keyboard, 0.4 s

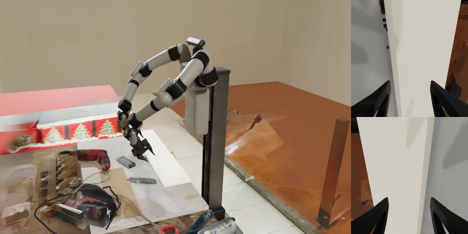R -224 782 1747, 57 80 20, -74 60 -29, 50. L -138 782 1514, 57 79 22, 75 -61 24, 47. Base. Camera 836, 0 34 94, 100 0 0

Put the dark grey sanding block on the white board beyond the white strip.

R> a9 r37 k3 j10 L> a6 r37 s8 k4 j10 x1
